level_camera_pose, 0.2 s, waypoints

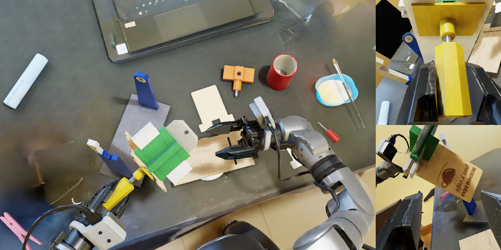R 56 815 223, -96 -20 -18, -26 45 86, 57. L -121 767 120, 52 27 81, 62 54 -57, 26. Camera 979, 0 95 30, 100 0 0
R514704306404480482474545586057 L470692280552527581562554443026

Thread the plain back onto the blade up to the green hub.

R518709309402497479479539590056 L471694277555529578570535437000
